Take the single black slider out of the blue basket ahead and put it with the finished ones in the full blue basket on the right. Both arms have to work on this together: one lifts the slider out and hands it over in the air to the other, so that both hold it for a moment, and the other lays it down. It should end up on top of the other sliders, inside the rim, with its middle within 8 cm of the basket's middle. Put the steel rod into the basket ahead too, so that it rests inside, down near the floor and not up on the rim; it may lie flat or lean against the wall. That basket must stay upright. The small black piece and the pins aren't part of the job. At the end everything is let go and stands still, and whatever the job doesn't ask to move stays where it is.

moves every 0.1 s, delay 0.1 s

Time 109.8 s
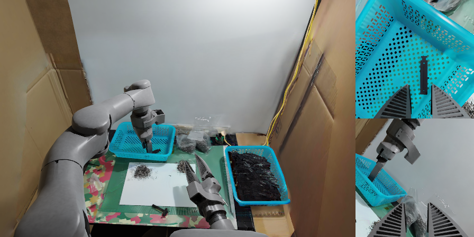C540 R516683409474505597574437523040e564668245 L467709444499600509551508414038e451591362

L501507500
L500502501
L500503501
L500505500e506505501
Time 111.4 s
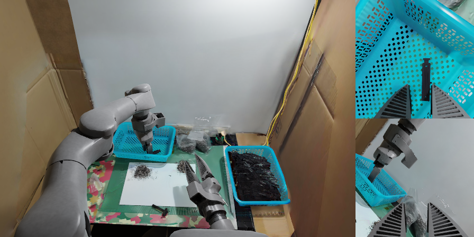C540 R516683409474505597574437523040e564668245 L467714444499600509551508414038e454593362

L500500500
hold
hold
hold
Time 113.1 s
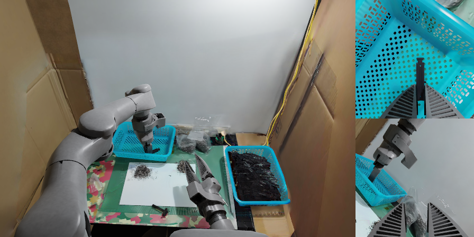C540 R516683409474505597574437523040e564668245 L467714444499600509551508414013e454593362

L500500500500500500488
L500500500500500500488
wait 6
L500487499
L501474497
L505457497
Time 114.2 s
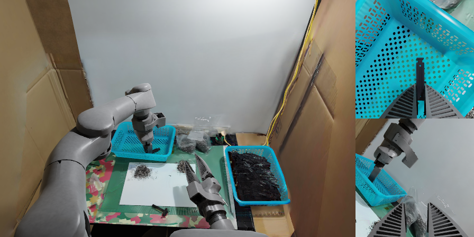C540 R516683409474505597574437523040e564668245 L468710443500600509551508414013e451590362

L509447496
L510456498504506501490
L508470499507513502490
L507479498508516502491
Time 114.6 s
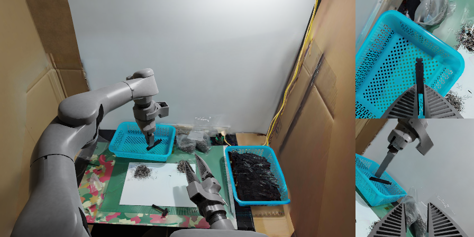C540 R516683409474505597574437523040e564668245 L472695441499599512545511412004e444581360

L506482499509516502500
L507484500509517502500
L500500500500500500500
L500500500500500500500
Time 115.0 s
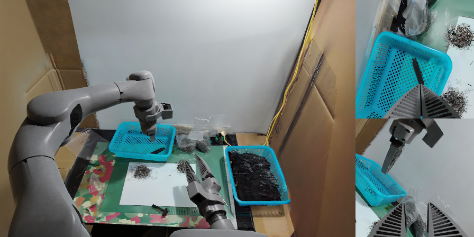C540 R516683409474505597574437523040e564668245 L475690440501598521528520406000e433577356

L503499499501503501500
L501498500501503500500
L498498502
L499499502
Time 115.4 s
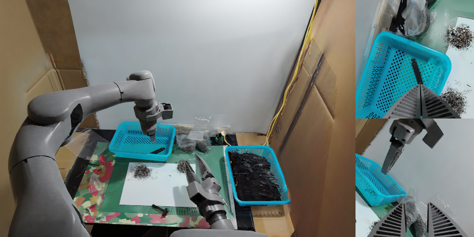C540 R516683409474505597574437523040e564668245 L475690440501598521527520406000e433577356

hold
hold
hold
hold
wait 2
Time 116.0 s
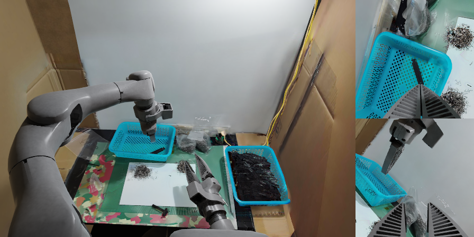C540 R516683409474505597574437523040e564668245 L475690440501598522526520406000e434577357

hold
L498502502499496500534
L496504504498492500534
L498508503496488499522
L499510502495488499500
L500511501496490499500
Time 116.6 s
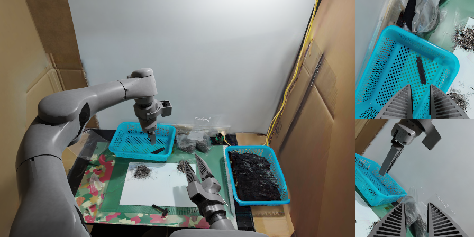C540 R516683409474505597574437523040e564668245 L473691443499598518539517410032e439579358

L502507499497494499500
L502506498497495499500
L500506499498494499500
L500508499498494499500
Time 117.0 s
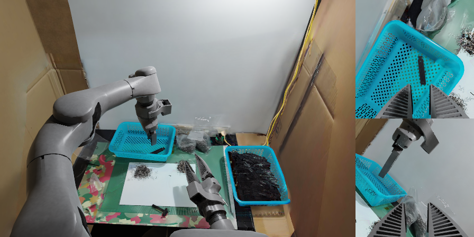C540 R516683409474505597574437523040e564668245 L473693443498599515546514412032e445580360

L500507499497494499500
L502507498497494499500
L501506499498495500500
L502505498499497500500
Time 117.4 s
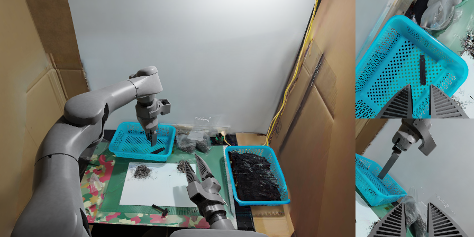C540 R516683409474505597574437523040e564668245 L472695444498599512553512416032e450582361

L501503498
L501502498e503497500
L502502497e503497500
L501498502
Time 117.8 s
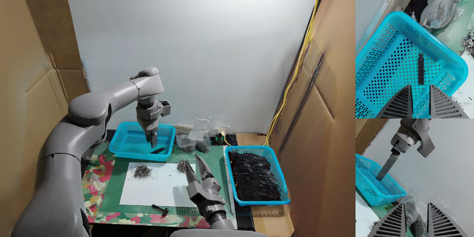C540 R516683409474505597574437523040e564668245 L472696443497599511554511417032e451582361

hold
hold
L502500499
L502500499
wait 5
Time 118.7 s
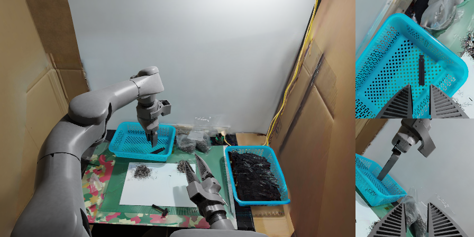C540 R516683409474505597574437523040e564668245 L473696444497599512554511417032e452582361

L500502499
L500504499
L500506499499500499500
L501506498
L501506499
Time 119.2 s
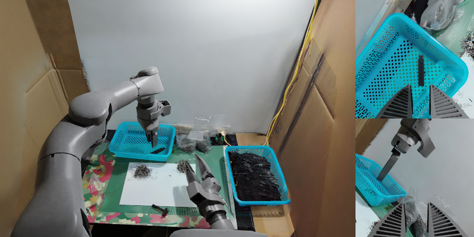C540 R516683409474505597574437523040e564668245 L473697443498599511555511417032e452582361

L501507499
L500507499
L501507500
L501507499e506501501
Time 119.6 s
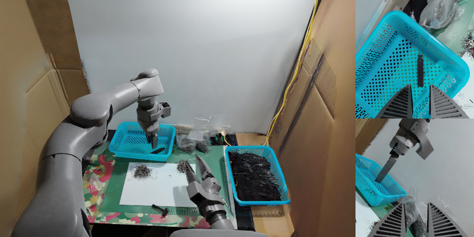C540 R516683409474505597574437523040e564668245 L473699443498599511554510417032e452583361

L501506500e507501501
L500502504
L501504502
L500506500499500500500
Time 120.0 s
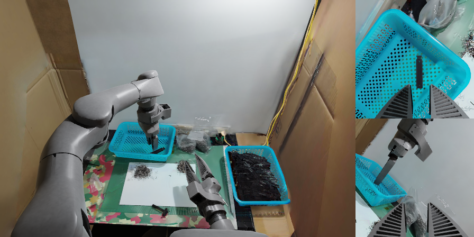C540 R516683409474505597574437523040e564668245 L473701443498599511555510417032e454584361

L500506500
L499507501
L499507500
L499507499
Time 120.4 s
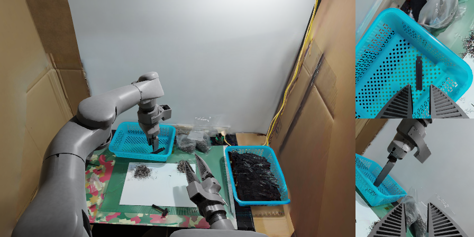C540 R516683409474505597574437523040e564668245 L474703443499599510555509417032e456585362

L499507500
L499507501
L499506501
L499506501
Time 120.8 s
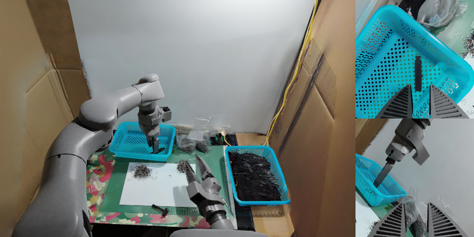C540 R516683409474505597574437523040e564668245 L474705443499600510555509417032e456586362

L499506501
L499507501
L499506501
L499506501
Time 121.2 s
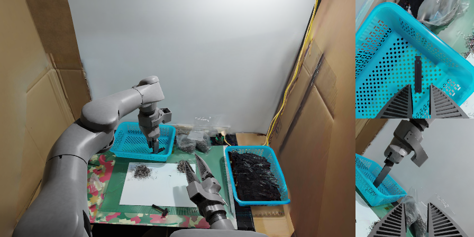C540 R516683409474505597574437523040e564668245 L474707443499600510555509417032e457588362

L499506502
L500506502
L500506500
L500507500
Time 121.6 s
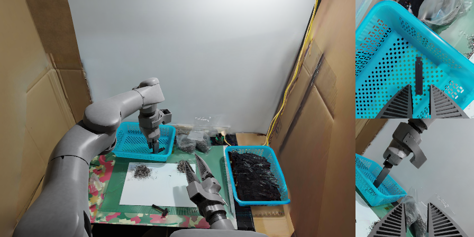C540 R516683409474505597574437523040e564668245 L474708444498599510555509417032e458589362

L499507501
L499507500
L499505499
L499505500
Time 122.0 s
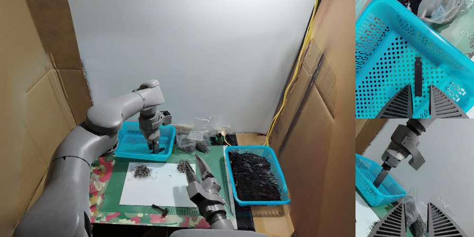C540 R516683409474505597574437523040e564668245 L474711444498600510555509417032e459590362

L499506501
L500504501
L500504501
L499504501
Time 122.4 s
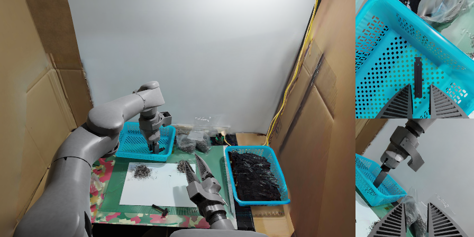C540 R516683409474505597574437523040e564668245 L474712444498599510555509417032e460591362

L499505500
L499504500
L499504500
L499504499
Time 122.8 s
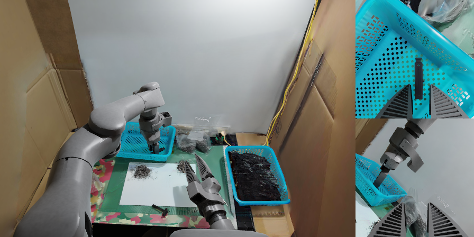C540 R516683409474505597574437523040e564668245 L474713444499599510555509417032e461592362

L499504499
L499504499
L499504500
L499504500
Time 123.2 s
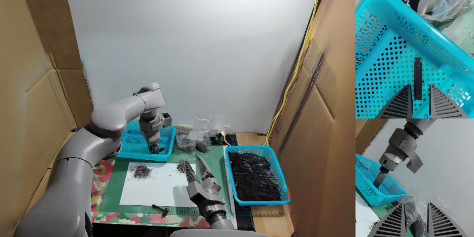C540 R516683409474505597574437523040e564668245 L474714444499599510555509417032e461592362

L500500500
hold
hold
hold
L500501500500500500487
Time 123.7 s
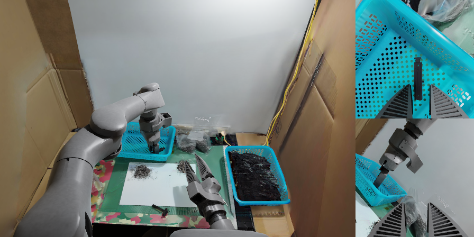C540 R516683409474505597574437523040e564668245 L474714444498599510555509417032e461592362

L500502500500500500487
L499502500500500500491
hold
hold
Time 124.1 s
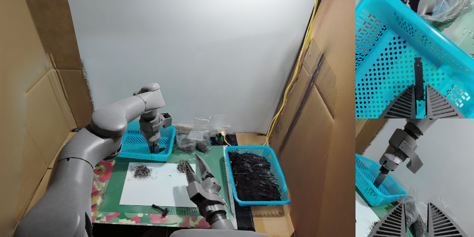C540 R516683409474505597574437523040e564668245 L474714444499599510555509417016e461593362

hold
hold
hold
L499500500500500500483
L499500500500500500483
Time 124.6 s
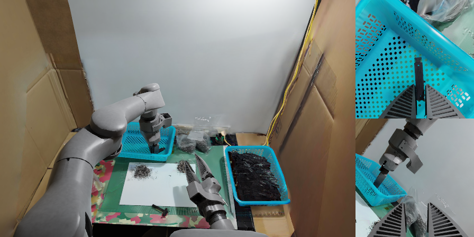C540 R516683409474505597574437523040e564668245 L474714444499599510555509417014e461593362

L500500500500500500488
L501500500500500500488
L501500500500500500488
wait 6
L501487499
L501473497
L504457496
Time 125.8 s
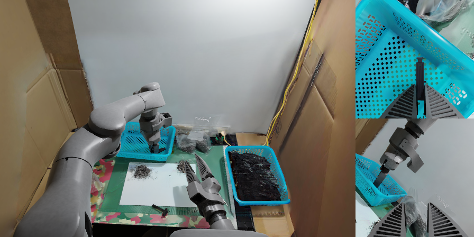C540 R516683409474505597574437523040e564668245 L474711443498600510554509417013e459590362

L507448496
L507458498505507501490
L506472499508514502490
L504482497508517502490
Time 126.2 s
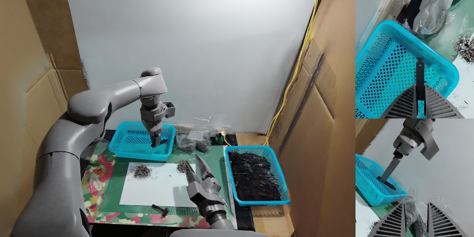C540 R516683409474505597574437523040e564668245 L478695441498599515546514412013e448579360

L504483498508517502490
L504484499508517502490
L506484499508516502490
L507485499509516502490
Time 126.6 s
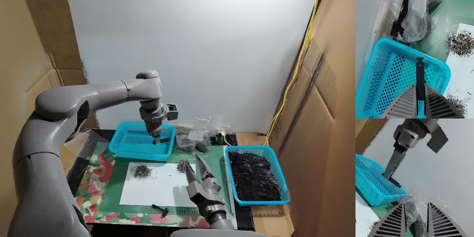C540 R516683409474505597574437523040e564668245 L480689440501597526523525406013e436574356

L508485498509517503490
L509486497508517503490
L511486498508517502490
L511487498509517502490
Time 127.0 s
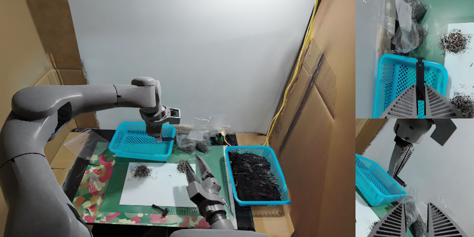C540 R516683409474505597574437523040e564668245 L484684439505593537499537407013e428570352

L512488497509517502490
L513489496508517502490
L514490497508517502490
L515491497508517502490e484502490
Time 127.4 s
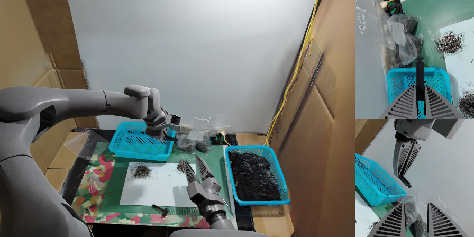C540 R516683409474505597574437523040e564668245 L489681438513588546475548416013e421568348

L515492495508517501490e484504490
L514498492507516501490
L514497493507516502490
L516496495508517502490
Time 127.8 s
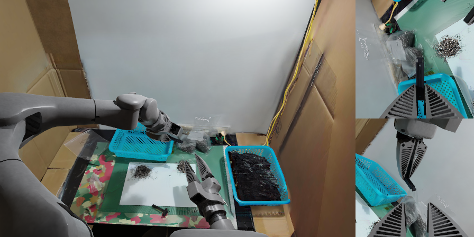C540 R516683409474505597574437523040e564668245 L494679436521583551457555428013e417569345

L516497495508517502490
L516498493508517502490
L516499493508517502490e489507493
L514501493507515501490e490509494
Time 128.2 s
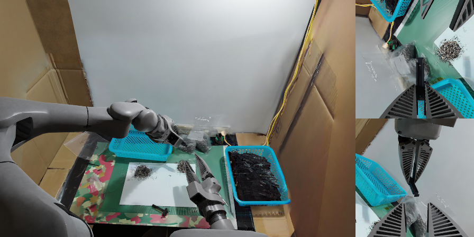C540 R516683409474505597574437523040e564668245 L501678434531578554440561448013e413570343

L511504492505512501490
L508504493504510501490
L506502496502506500490
L503501497502505500490
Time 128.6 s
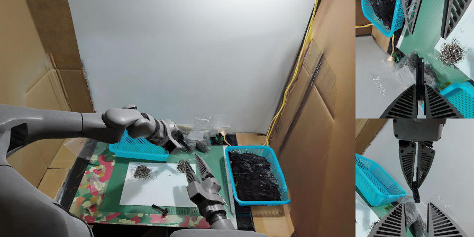C540 R516683409474505597574437523040e564668245 L505679431539574554432563463013e411572342

L503501498503505501490
L503502497502505501490
L505501497502506501490
L504501498503506501490
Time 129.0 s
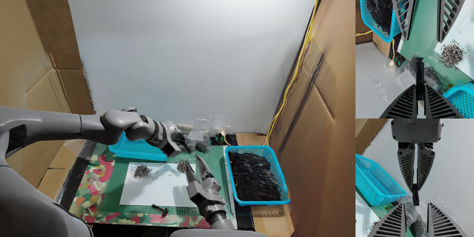C540 R516683409474505597574437523040e564668245 L506680430543573554428563471013e410572341

L504501498503505500490
L502500498
hold
hold
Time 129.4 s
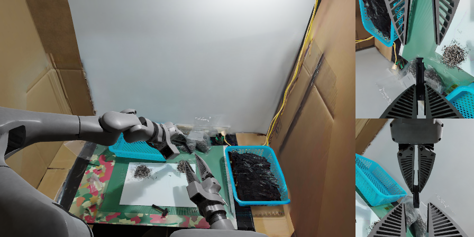C540 R516683409474505597574437523040e564668245 L508680430545571554427564477013e410573341

hold
hold
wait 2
R498500508
R495501516500500501500
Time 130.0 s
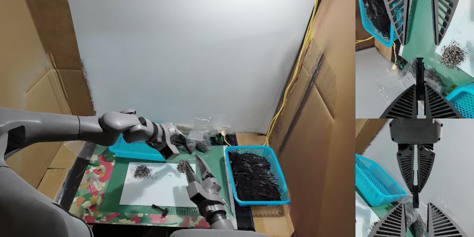C540 R515683410474505597574437523040e564668246 L507680430545571553427564477013e410573341

R494501521500500501493
R494501520500500501493
R495500517
R495501514
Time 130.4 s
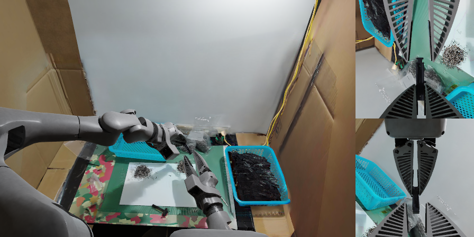C540 R514683417474504597574437522033e562670252 L508680430545571553427564477013e410573341

R496501509
R497501507
R497501507
R497501507
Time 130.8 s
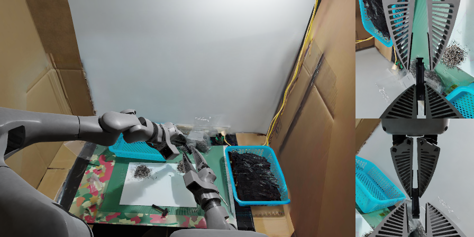C540 R513683421474504597575437522033e561671256 L508680429545571553427564477013e410573341

R497501506
R497502505
R498502505
R498501505
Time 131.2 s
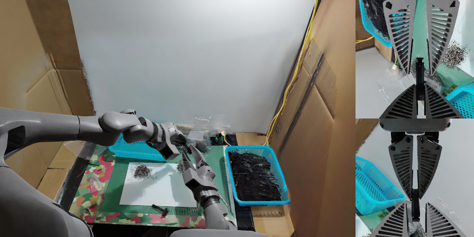C540 R512683423474504597575437522033e560672258 L508680429545571553427564477013e410573341

R498501503499499500467
R499501501499499500467
R500501501499500500486
R500500501500500500486
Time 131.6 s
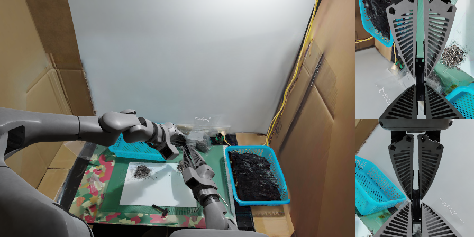C540 R512683424474505596574437523015e560672259 L507680429545571553427564477013e410573341

R501500501500500500486
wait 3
L500500500500500500518
L500500500500500500518
L500501500500500500515
hold
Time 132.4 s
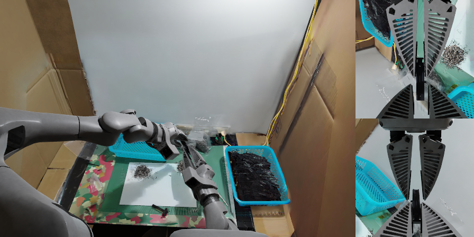C540 R512683424474504596574437523015e560672259 L508680430545571553427564477028e410573341

hold
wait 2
L498495494
L496490488
R511500496499501501490 L501487481496500502500
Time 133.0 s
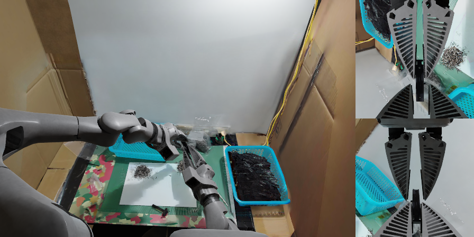C540 R512683424474504596574437523015e560672258 L507679427546572553427564477028e409572340

R523499492498502502490 L507488475493499503500
R530499487494504505490 L515491476493500503500
R533499486491505508490 L516497480493500503500
R530498488492505508490 L514500485494500503500
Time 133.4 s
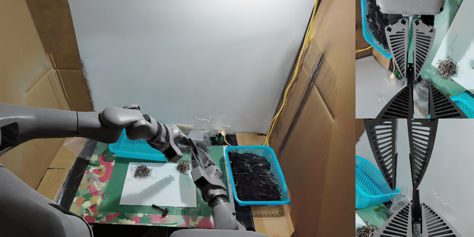C540 R521682421477508597578443523015e561671254 L510677418542578546424558471028e410568339

R530498489492506508490 L515502485493500503500
R533498488491506509490 L517504484492500504500e515499513
R531498489492505508490 L515505487494500504500e514501513
R531499490492506508490 L515512484493499503500
